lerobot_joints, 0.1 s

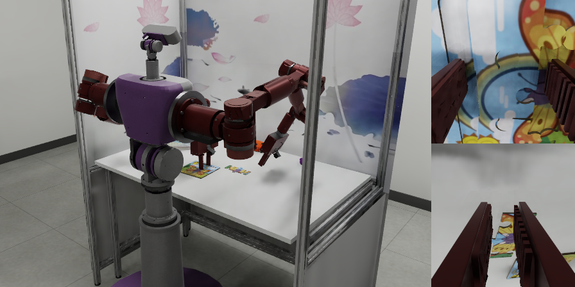R joints 5 90 106 49 9 59 78, 566 -81 56, -21 40 -89, -97 -19 14, 12. L joints 25 74 -14 -97 -66 99 9, 439 156 22, 0 1 -100, -100 -9 0, 48. Camera -1027 -1152 845, 72 61 -34, 65 -76 0
{"right_j1.pos": 5.5, "right_j2.pos": 90.3, "right_j3.pos": 106.5, "right_j4.pos": 48.8, "right_j5.pos": 9.4, "right_j6.pos": 58.6, "right_j7.pos": 78.5, "right_grip.pos": 13, "left_j1.pos": 25.5, "left_j2.pos": 74.4, "left_j3.pos": -13.8, "left_j4.pos": -96.8, "left_j5.pos": -66.0, "left_j6.pos": 98.9, "left_j7.pos": 8.6, "left_grip.pos": 52}

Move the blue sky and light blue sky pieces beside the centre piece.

{"right_j1.pos": 5.4, "right_j2.pos": 90.1, "right_j3.pos": 106.5, "right_j4.pos": 48.4, "right_j5.pos": 9.4, "right_j6.pos": 58.8, "right_j7.pos": 78.3, "right_grip.pos": 12, "left_j1.pos": 25.7, "left_j2.pos": 74.3, "left_j3.pos": -13.7, "left_j4.pos": -96.8, "left_j5.pos": -65.8, "left_j6.pos": 98.7, "left_j7.pos": 8.5, "left_grip.pos": 53}
